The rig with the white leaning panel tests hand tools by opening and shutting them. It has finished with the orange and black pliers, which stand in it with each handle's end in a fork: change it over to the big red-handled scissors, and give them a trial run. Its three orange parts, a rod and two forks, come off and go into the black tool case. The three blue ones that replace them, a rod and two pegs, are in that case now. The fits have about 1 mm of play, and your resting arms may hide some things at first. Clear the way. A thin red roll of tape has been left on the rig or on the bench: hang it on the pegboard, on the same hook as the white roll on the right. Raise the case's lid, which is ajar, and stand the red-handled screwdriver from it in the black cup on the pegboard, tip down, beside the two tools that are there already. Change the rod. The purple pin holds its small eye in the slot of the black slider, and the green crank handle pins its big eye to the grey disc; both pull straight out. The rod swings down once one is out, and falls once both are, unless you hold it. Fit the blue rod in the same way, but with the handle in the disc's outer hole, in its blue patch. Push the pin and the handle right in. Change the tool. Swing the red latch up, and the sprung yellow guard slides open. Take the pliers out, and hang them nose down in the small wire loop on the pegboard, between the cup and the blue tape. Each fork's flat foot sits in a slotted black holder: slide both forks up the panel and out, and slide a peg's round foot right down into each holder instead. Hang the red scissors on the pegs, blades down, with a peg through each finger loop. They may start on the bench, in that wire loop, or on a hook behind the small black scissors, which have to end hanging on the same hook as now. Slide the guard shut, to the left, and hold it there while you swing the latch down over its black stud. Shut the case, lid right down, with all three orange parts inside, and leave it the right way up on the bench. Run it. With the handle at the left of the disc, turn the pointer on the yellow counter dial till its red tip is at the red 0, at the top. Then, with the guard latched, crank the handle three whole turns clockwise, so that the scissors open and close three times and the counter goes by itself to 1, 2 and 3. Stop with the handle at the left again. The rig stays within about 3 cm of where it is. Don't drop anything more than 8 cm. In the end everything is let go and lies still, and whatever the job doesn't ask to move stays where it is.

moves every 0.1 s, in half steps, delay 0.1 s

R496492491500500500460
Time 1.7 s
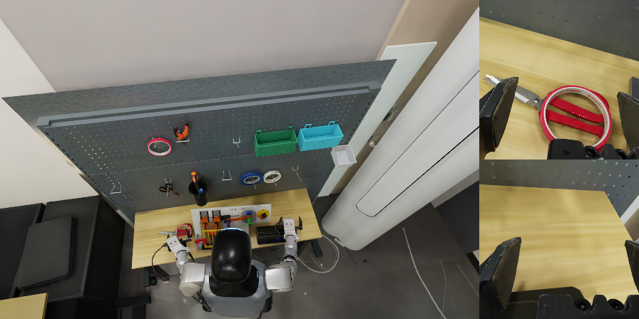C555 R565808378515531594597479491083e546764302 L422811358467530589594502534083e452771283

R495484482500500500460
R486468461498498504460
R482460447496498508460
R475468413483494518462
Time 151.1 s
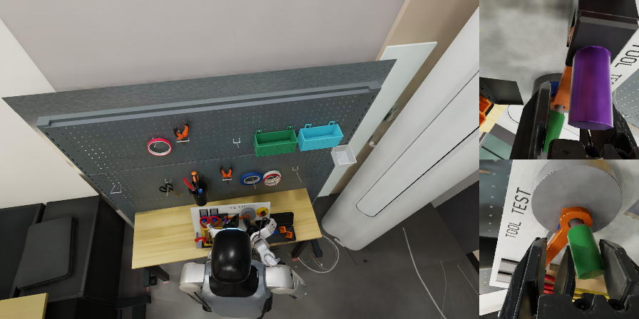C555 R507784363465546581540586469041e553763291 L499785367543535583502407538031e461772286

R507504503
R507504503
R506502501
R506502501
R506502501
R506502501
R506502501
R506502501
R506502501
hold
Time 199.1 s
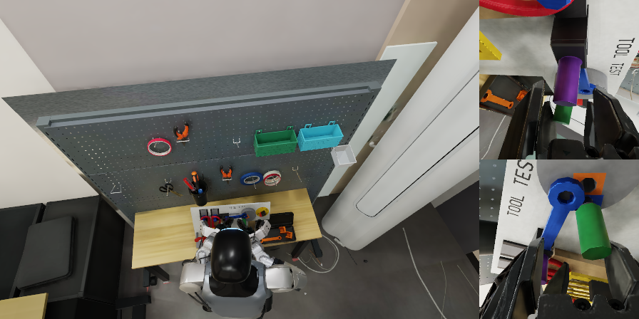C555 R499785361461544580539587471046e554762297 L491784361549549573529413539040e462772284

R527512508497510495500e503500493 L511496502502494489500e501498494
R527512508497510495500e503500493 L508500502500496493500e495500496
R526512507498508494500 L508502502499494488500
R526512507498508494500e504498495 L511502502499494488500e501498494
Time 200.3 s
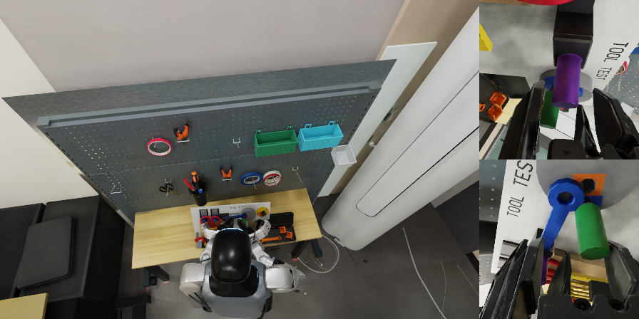C555 R500785361460544580539587471046e553763296 L493782363546538580508408538040e459771282

R526512507496510493500e503498498 L504502499e483500504
R526512507497510495500 L511500505501490483500
R526512507498508494500e504498495 L509500506501490483500e508500497
R524510508498508494500e504498495 L508502502499494488500e502500499
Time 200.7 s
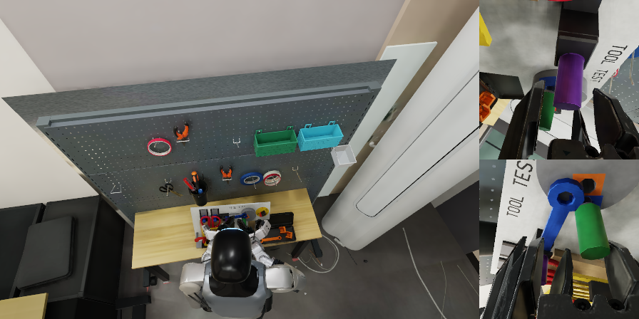C555 R500785361461545580539587470046e553763296 L494782364545534583500407538040e459771282

R524510508498508494500 L508504504501488483500
R526512507497510495500e504500495 L509502503501490483500e506500498
R526512507497510495500 L511506509499490484500
R526512507497510495500e503500493 L508508504498498494500e496502508
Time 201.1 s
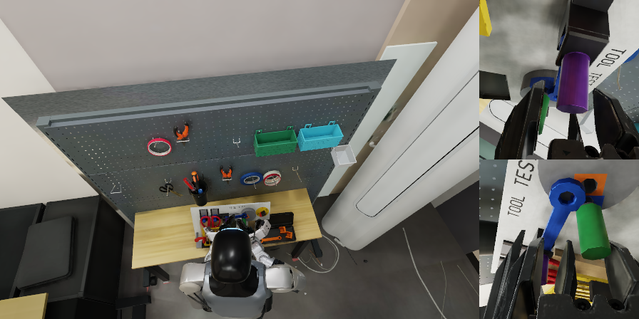C555 R500785361461545580539587471046e553763296 L495782365542529586490408537040e461771282

R526512507498508494500 L512506511500496493500
R526512507498508494500 L513508513
R526512507497508495500e501500494 L511506509e503502512
R526512507497510495500 L509508511
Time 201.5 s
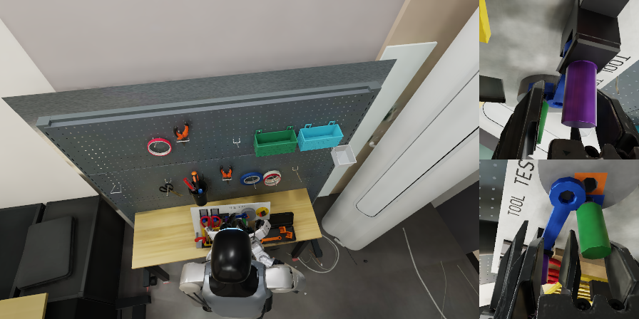C555 R499785361460545580539587471046e553763295 L496783367541528587486408536040e461772284

R526512507497510495500 L508506504
R524510508498510494500 L507504503
R526512507498508494500 L506502498
R526512507498510494500 L506502498
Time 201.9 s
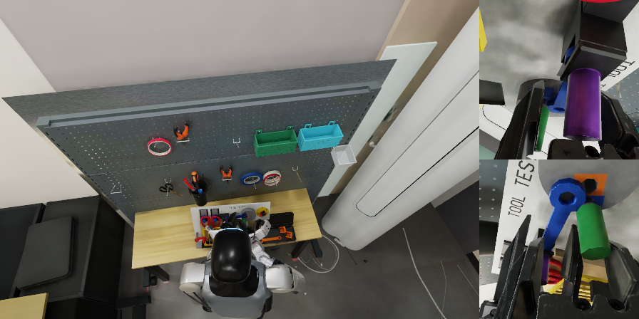C555 R500785361461544580539587471046e553763295 L496784368541528587486408536040e461772285

R526512507497510495500 L506502498
R526514507497510495500 L504502499
R526514507497508495500 L504500499
R526514507497508495500 L504500499
R525512505497508495500 L504500499
R526514507497510495500 L504500499
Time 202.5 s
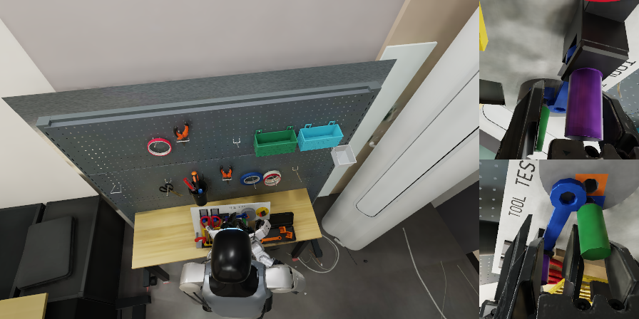C555 R499785361460544581539587471046e553763295 L496784368541528587486408536040e461772285

R526514507497510495500 L504500499
R526514507496510493500 L504500499
R526512507497510495500 L503502498
R526512507497510495500
R526512507497508495500
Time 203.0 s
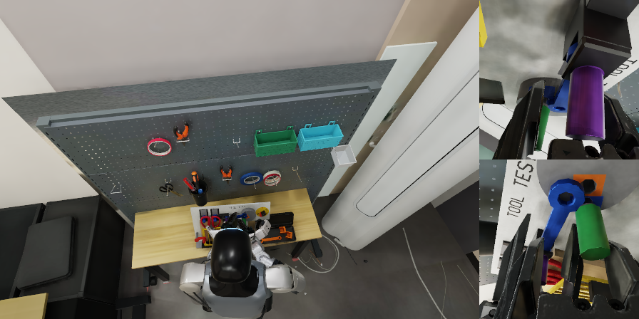C555 R500785361461545580539587471046e553763295 L497784368542528587486408536040e461772285

R526512507497508495500
R523512506497508495500
R522512504498510494500
R522514504498512494500
R522516504497512492500
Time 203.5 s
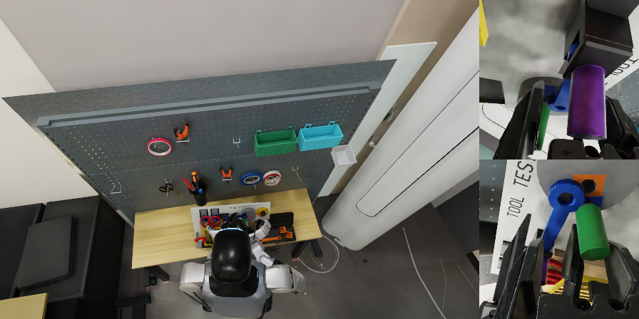C555 R500785361461544581539587471046e552763295 L497784368542528587486408536040e461772285

R524520503497512492500 L501502497498502501500
R528518505496510493500 L502502496
R532516508497508495500 L502502496499504503500
R532512508497506495500 L502500496
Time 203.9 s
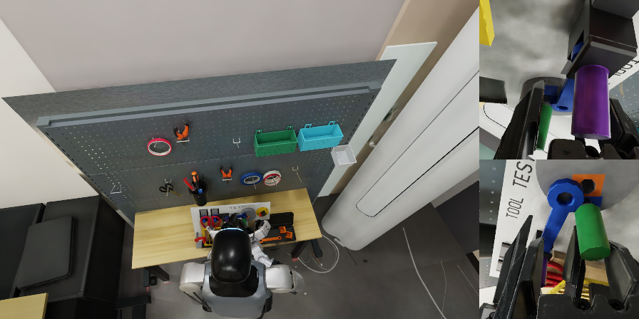C555 R500786361463544581539587471046e552764295 L497784368542529586486408537040e461772285

R534512511497506495500 L502498496501504504500e504500495
R530510509497508495500e505498489 L502498496
R527510508498508497500e501500490 L497496499
R526508507498510497500 L494496502
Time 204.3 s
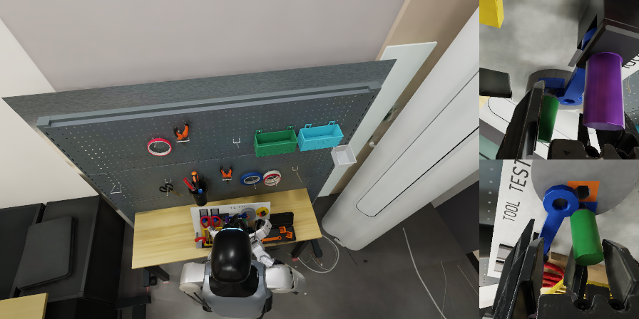C555 R501786362462545581540587470046e553763295 L499785367544530585488409538040e462772285

R526510507498508494500 L495496503
R525510505498508494500 L497496502
R525510505497508495500 L497496502
R525512505497508495500 L497496502
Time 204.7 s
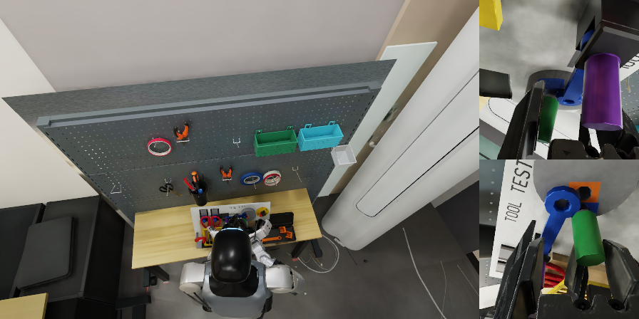C555 R501786362461544581539587471046e552764294 L499784367544530585488408538040e462772285

R525512505497508495500 L497496502
R525512505497510495500 L497496502
R525512505497510495500 L497496502
R525512505497510495500 L498498501
R525514505497508495500
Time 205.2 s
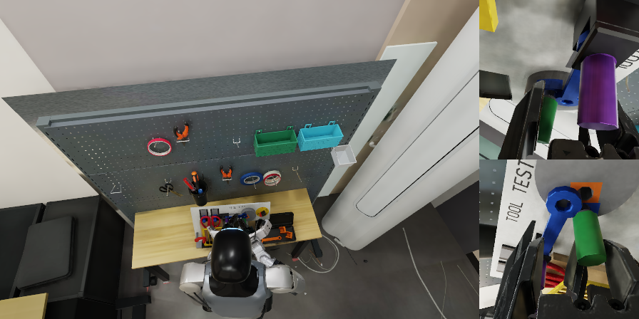C555 R501785362462544581539587471046e552764294 L498784367544530585489408538040e462772285

R527514504497508495500
R522512504497506495500
R519510504497506495500
R517510503498506497500
